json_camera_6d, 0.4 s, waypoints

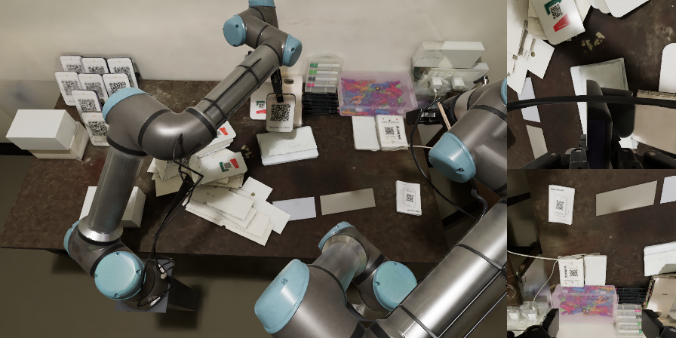R 439 -120 768, 5 -3 100, -100 -3 5, 87. L 94 -254 1075, 23 77 59, 4 -62 79, 25. Camera 1055, -1 -46 -89
{"right": {"position": [0.439, -0.120, 0.768], "rotation": [-0.029, 0.999, 0.027, -0.998, -0.031, 0.053], "gripper": 0.087}, "left": {"position": [0.094, -0.254, 1.075], "rotation": [-0.972, 0.161, 0.174, 0.038, -0.616, 0.787], "gripper": 0.025}}

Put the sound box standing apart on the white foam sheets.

{"right": {"position": [0.439, -0.120, 0.768], "rotation": [-0.029, 0.999, 0.027, -0.998, -0.031, 0.053], "gripper": 0.087}, "left": {"position": [0.132, -0.237, 1.060], "rotation": [-0.971, 0.161, 0.176, 0.042, -0.614, 0.788], "gripper": 0.000}}
